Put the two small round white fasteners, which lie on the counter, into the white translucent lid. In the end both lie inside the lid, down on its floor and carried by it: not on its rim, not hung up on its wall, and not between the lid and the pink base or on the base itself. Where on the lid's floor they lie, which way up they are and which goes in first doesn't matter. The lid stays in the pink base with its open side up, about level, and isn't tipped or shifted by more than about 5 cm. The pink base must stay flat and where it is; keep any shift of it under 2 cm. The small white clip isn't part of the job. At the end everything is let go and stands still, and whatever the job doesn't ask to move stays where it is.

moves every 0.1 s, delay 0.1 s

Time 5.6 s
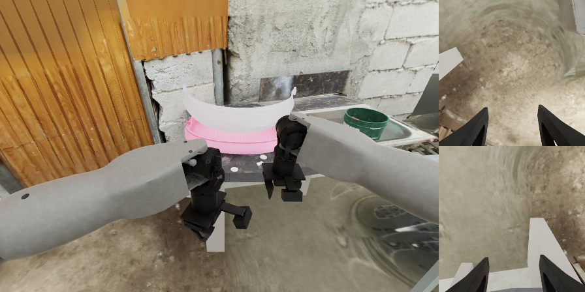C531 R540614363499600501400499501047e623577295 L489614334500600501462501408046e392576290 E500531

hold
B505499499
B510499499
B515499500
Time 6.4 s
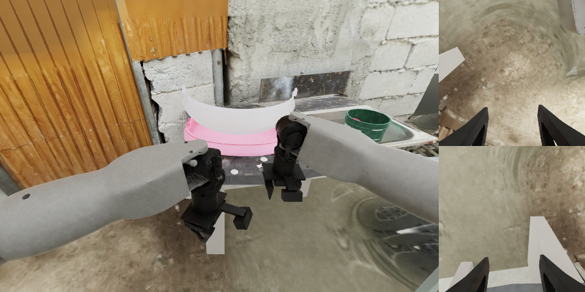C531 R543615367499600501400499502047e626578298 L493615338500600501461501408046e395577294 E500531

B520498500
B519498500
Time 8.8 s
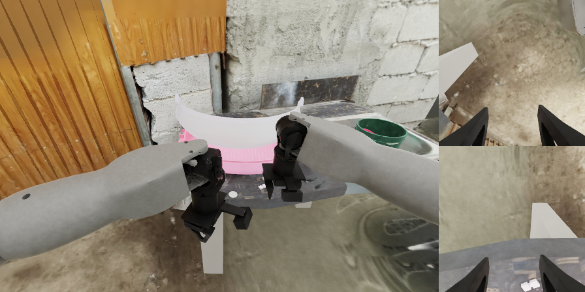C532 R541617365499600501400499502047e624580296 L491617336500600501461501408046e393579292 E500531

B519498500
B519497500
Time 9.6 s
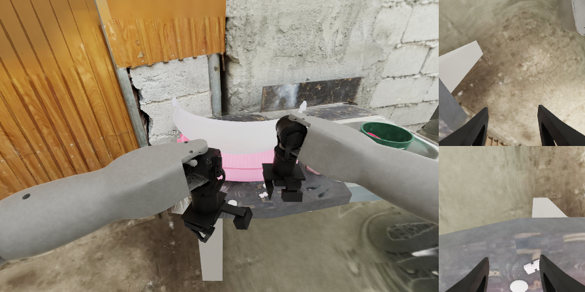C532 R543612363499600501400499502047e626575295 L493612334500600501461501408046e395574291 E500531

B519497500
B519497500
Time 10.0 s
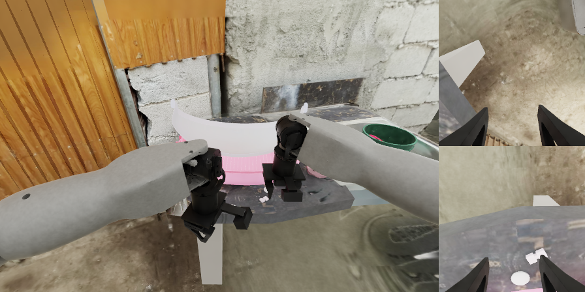C532 R540617365499600501400499502047e623580297 L490617336500600501461501408046e392579293 E500531

B519498500
B519498500
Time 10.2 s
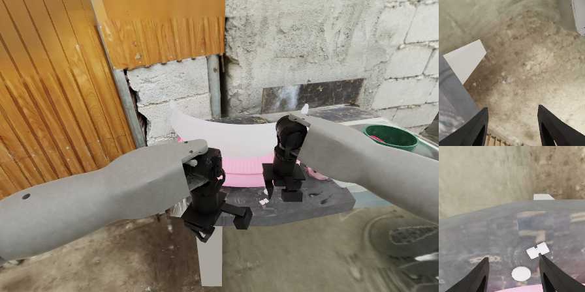C532 R542616367499600501400499502047e625579299 L492617338500600501461501408046e394578294 E500531

B520498500
B520497500
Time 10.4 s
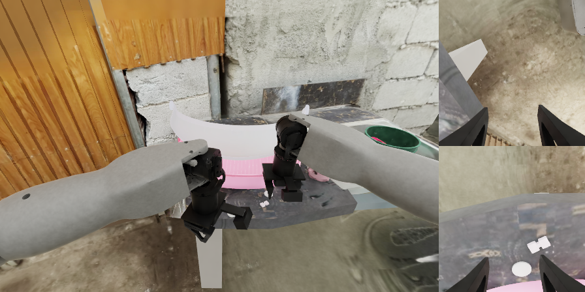C532 R540615366499600501400499503047e622578297 L489615338500600501460501408046e391576295 E500531

B520497500
B520497500
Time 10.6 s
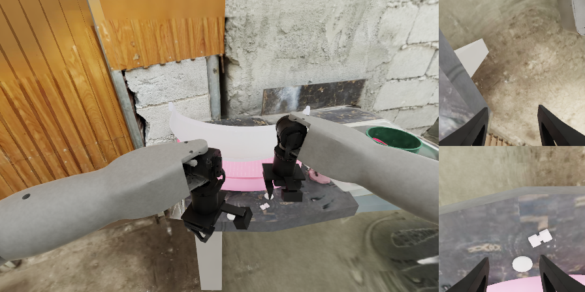C532 R541617366499600501400499502047e624580297 L491618337500600501460501408046e393579294 E500531

B519498500
B519498500
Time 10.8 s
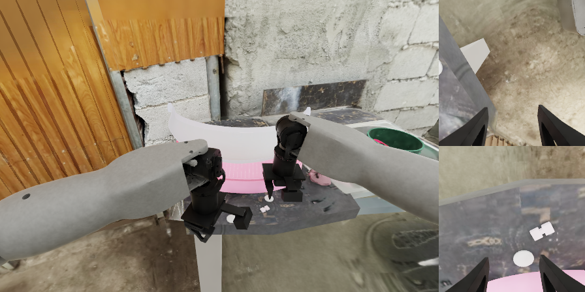C532 R541614367499600501400499502047e624577298 L491615338500600501460501408046e393576295 E500531

B519498500
B519497500
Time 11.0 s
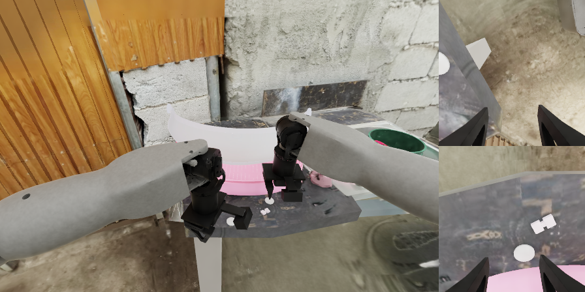C532 R545617364499600501400499502047e629580296 L495617335500600501461501408046e397578292 E500531

B519497500
B519497500
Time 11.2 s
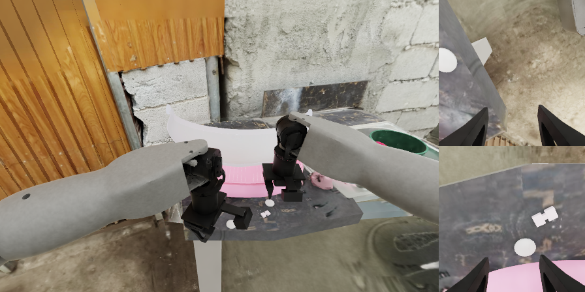C532 R542616365499600501400499502047e625579296 L492617336500600501461501408046e394578293 E500531

B519498500
B515498500
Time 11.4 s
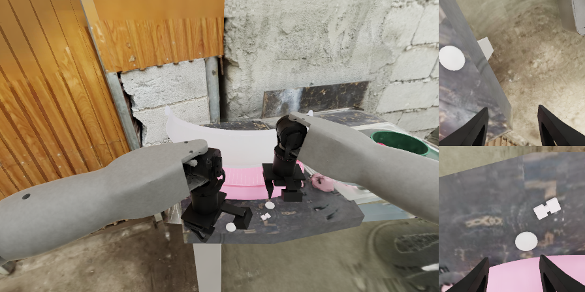C532 R542616366499600501400499501047e626579299 L492617337500600501462501408046e395578292 E500531

B510499500
B505499500
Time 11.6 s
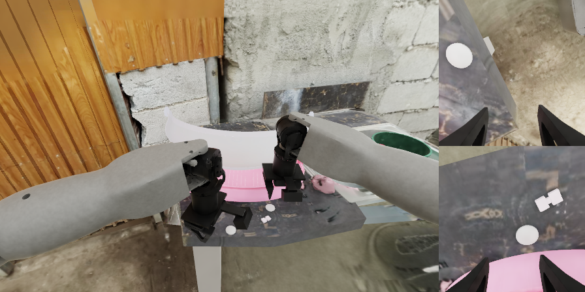C532 R542617363499600501400499502047e625580294 L492617334500600501460501408046e394579291 E500531

hold
hold
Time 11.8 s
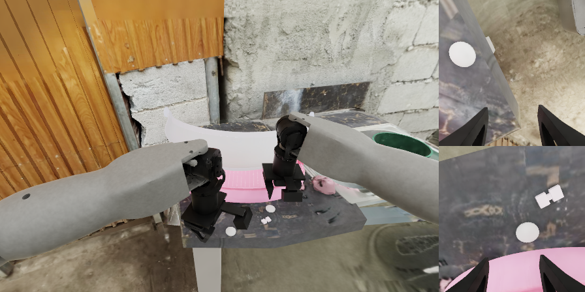C532 R542617362499600501400499502047e625580294 L492617333500600501460501408046e394579291 E500531

hold
R498502499
R496504498
R495506498e503485503
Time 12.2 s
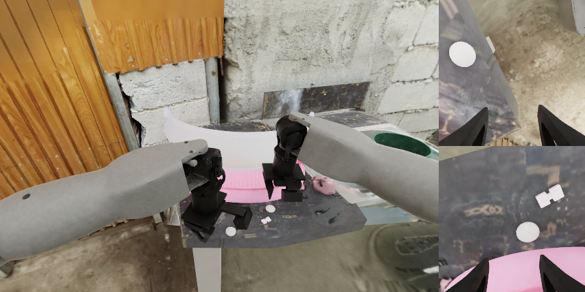C532 R540613367500600501400500501047e624575299 L490612337500600501461501408046e393574293 E500531

R496505498e505478504
R498500500
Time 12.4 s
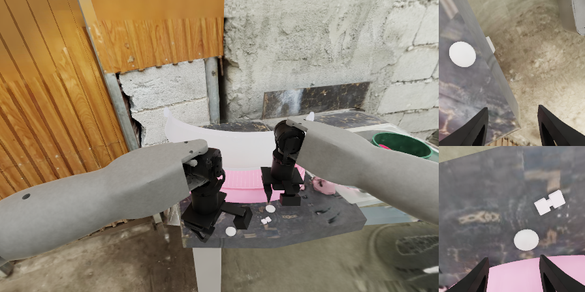C532 R539618364501600498400501500047e624573300 L490613337500600501461501408046e393574293 E500531

R498492504
R497499501e503481503
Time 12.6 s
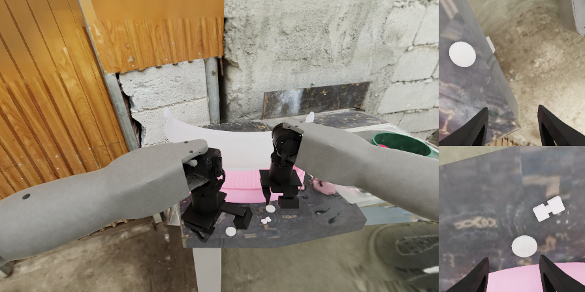C532 R539616366500600500400500501047e624571300 L490613337500600501461501408046e393574293 E500531

R496506497e503478503
R497505498
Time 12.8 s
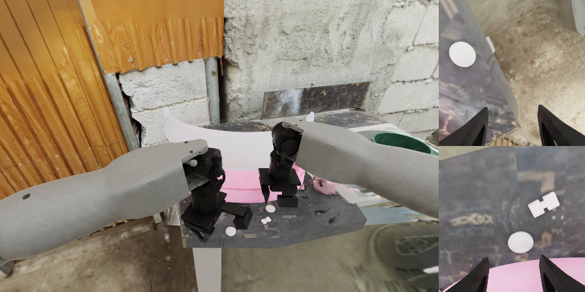C532 R538620364501600499400501501047e625568301 L490613337500600501461501408046e393574293 E500531

R496495503
R496499501e501484503
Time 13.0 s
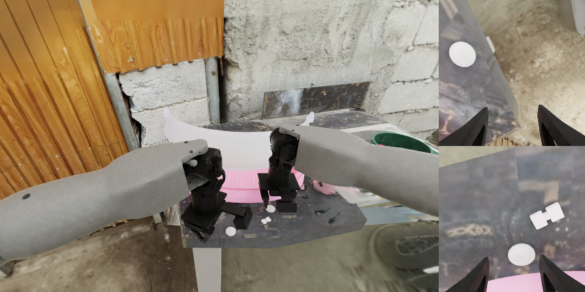C532 R537618365500600500400500501047e625566301 L490613337500600501461501408046e393574293 E500531

R497506499e501484503
R499503500
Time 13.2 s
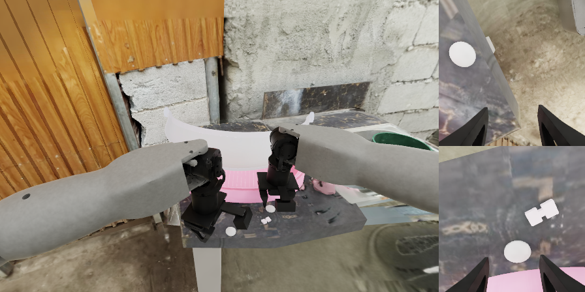C532 R537620364500600500400500501047e625564301 L490613337500600501461501408046e393574293 E500531

R496497503
R497503501
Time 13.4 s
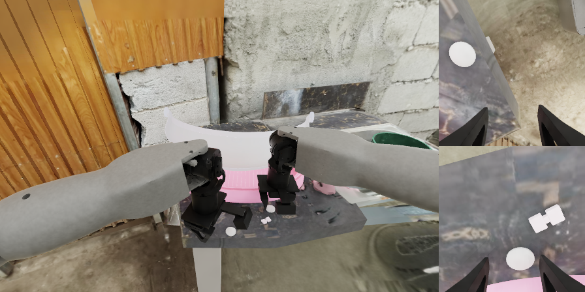C532 R537621364500600500400500501047e625562302 L490613337500600501461501408046e393574293 E500531

R498505500
R498505500
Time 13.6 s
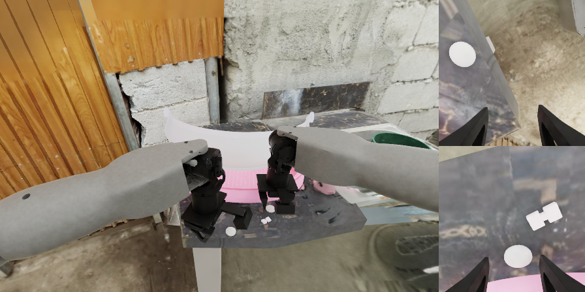C532 R537621365500600501400500501047e625562302 L490613337500600501461501408046e393574293 E500531

R499507500
R499506500
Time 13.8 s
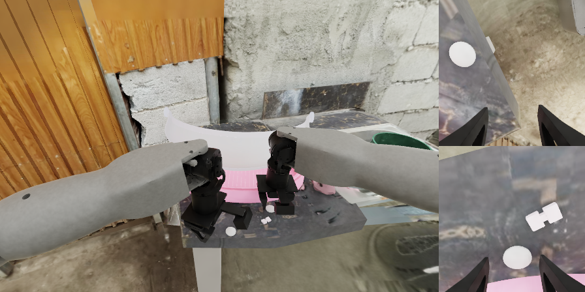C532 R537621365500600501400500501047e625562302 L490613337500600501461501408046e393574293 E500531

R499507499
R499507499
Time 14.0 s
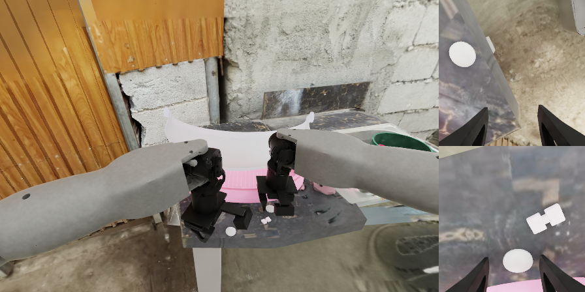C532 R537623365500600501400500501047e625563302 L490613337500600501461501408046e393574293 E500531

R499506499
R499506499
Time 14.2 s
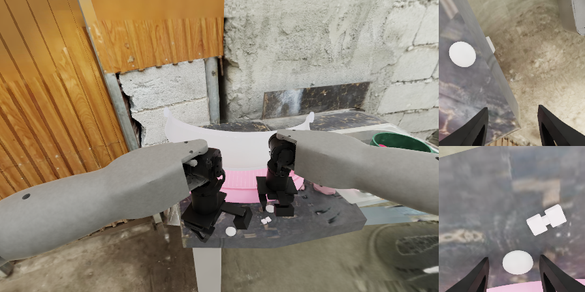C532 R537623365500600501400500501047e625563302 L490613337500600501461501408046e393574293 E500531

R500500500
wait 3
R500501500500500500469
R500501500500500500469
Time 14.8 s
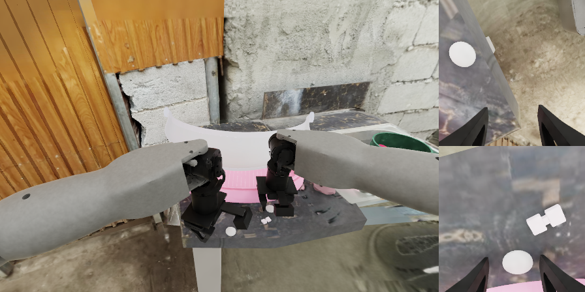C532 R537623365500600501400500501035e625563302 L490613337500600501461501408046e393574293 E500531

R499501499500500500482
R499500499500500500490
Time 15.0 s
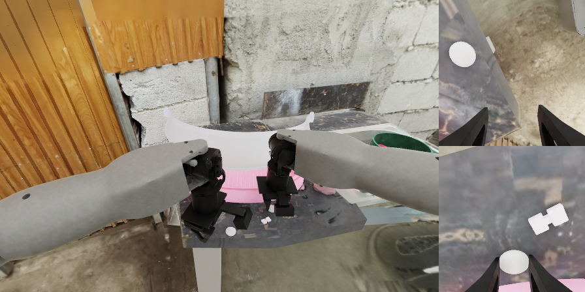C532 R537623365500600501400500501027e625563302 L490613337500600501461501408046e393574293 E500531

R499501499500500500490
R499501500500500500490
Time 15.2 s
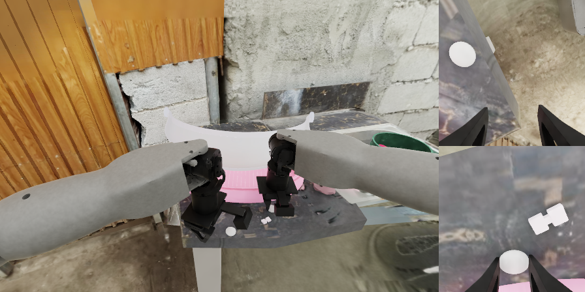C532 R537623365500600501400500501027e625563302 L490613337500600501461501408046e393574293 E500531

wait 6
R498488494501504501490
R498475488502508502490
R498463489503509503490 L502500500e498484503
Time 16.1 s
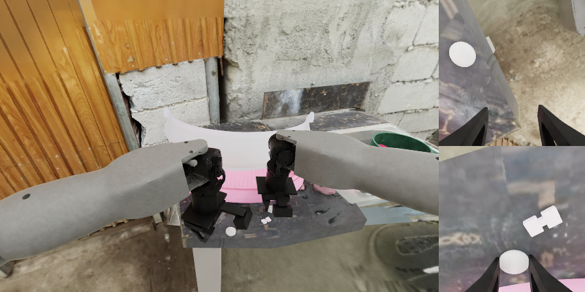C532 R534622361498600500400498506027e626562301 L490613337500600501461501408046e393574293 E500531

R501456498504510502490 L503500501e498479505
R500454503505511502490 L502497503
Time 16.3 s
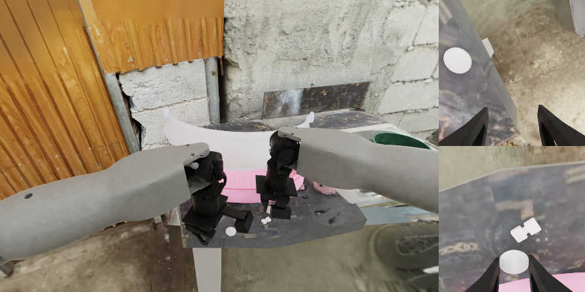C532 R534616360497600502401497511027e627561301 L491615336500600498460498408046e393573294 E500531

R500471501503507501490e505477500 L502490509503499499500
R498474507502506501490e500477502 L503497505e501483505
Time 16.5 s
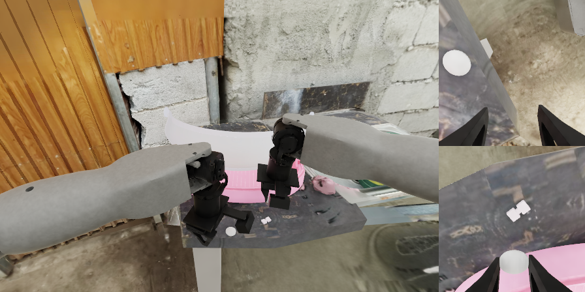C532 R533607360495600506402494519027e628556301 L491613337500600500461500408046e392569294 E500531

R497469516503509501490 L506501503e502480507
R494459522505511503490 L506499503
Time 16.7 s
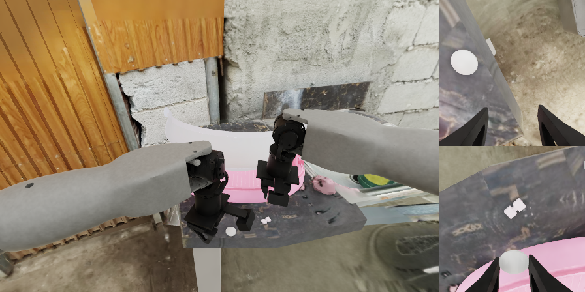C532 R533605362495600506403494523027e628553301 L492615337500600499460499408046e393567295 E500531

R495472513503506502490 L506491508
R496479518502506501490 L506497505e504484506
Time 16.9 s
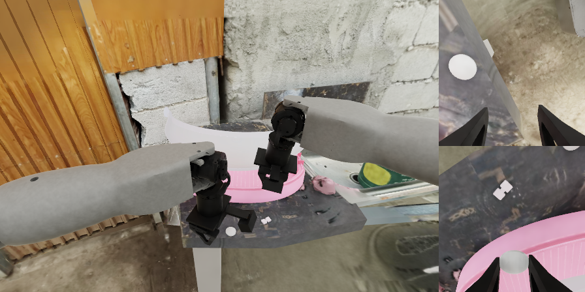C532 R531598366493599509405490529027e626551302 L493614338500600499460500408046e393565296 E500531

R495482526502509501490e487484508 L506500504e504482507
R492480532503511502490e483482510 L506499504
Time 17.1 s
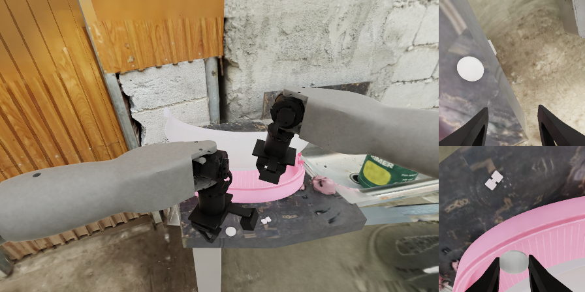C532 R530596370493599510407489535027e624548304 L494617337500600498460498408046e394562297 E500531

R494480521503507501490 L506492507
R493481524503507502490 L506498504
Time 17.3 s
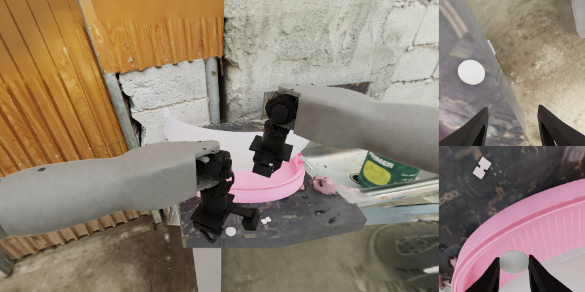C532 R529593376492599513409488540027e621546305 L496614339500600500460500408046e395560298 E500531

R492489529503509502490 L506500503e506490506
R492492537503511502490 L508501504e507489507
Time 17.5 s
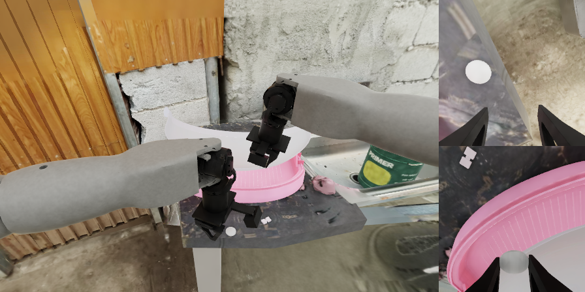C532 R528590379491598515411485544027e619545306 L496615339501600500460500408046e396560299 E500531

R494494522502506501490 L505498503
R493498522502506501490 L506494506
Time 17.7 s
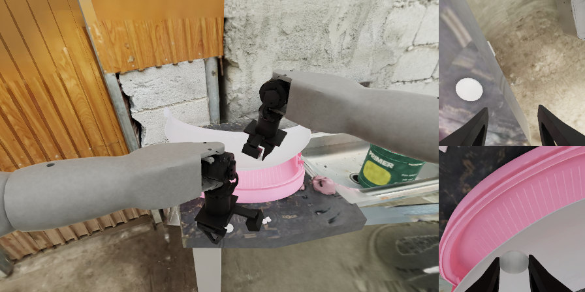C532 R526589387491598518415483550027e615545309 L498616340500600499460499408046e397558300 E500531

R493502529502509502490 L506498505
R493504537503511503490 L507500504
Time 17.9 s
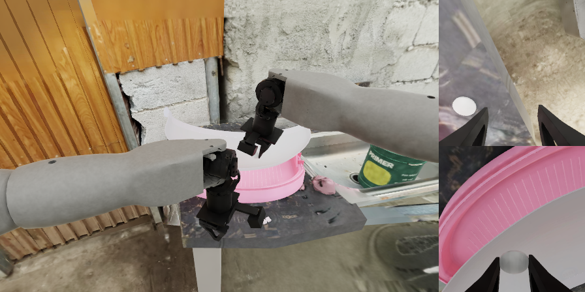C532 R525589390491598519417482553027e612545310 L498615340500600500460500408046e398558301 E500531

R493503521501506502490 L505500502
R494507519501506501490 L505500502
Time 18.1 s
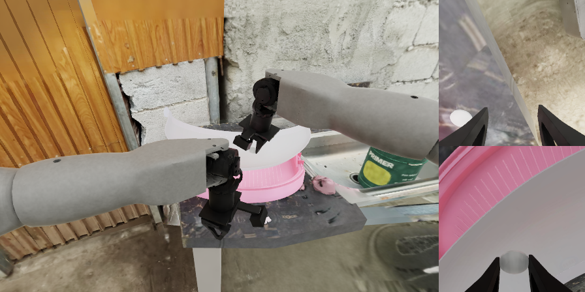C532 R523591398490597522422478559027e608546312 L500615341500600500460500408046e399558302 E500531

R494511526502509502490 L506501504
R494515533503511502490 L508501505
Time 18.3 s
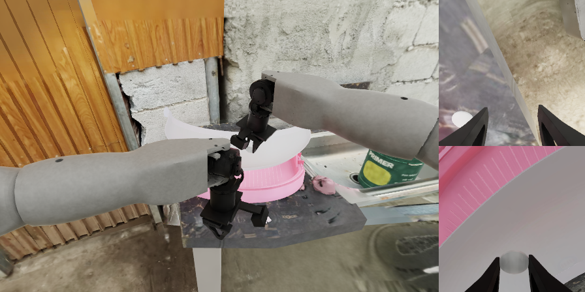C532 R522593403489596525426476563027e604548313 L500615342500600500461500408046e400558302 E500531

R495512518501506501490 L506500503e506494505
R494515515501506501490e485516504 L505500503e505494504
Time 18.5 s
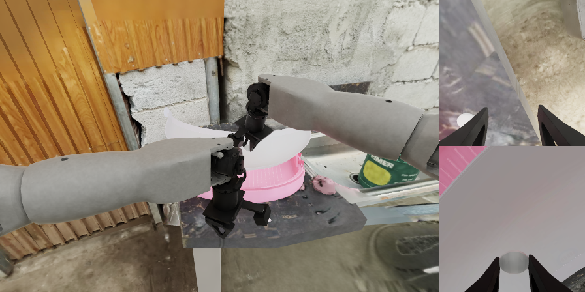C532 R521597408490596526430475566027e601550314 L502616342501600500460500408046e401558303 E500531

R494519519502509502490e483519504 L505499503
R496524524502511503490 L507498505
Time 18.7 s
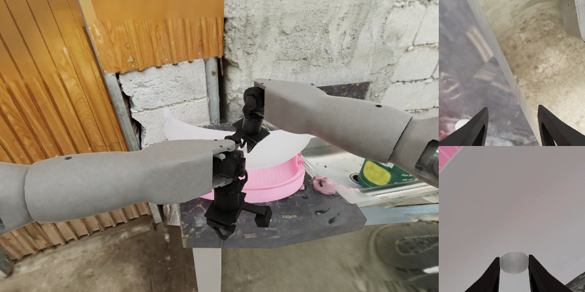C532 R520598411490595528432473568027e598552315 L502617342500600499460499408046e401557303 E500531

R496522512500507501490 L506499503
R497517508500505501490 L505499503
